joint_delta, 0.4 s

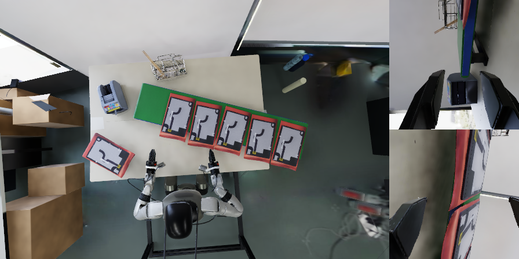R joints 25 -54 16 -53 -54 36 18, 245 -180 115, 92 12 -37, 36 4 93, 83. L joints 17 41 -14 -29 60 15 5, 286 175 101, 99 -16 -6, -6 3 -100, 38. Camera 338 -84 1199, 6 -1 -100, -8 -100 0

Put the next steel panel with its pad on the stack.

L256439378685500396501501
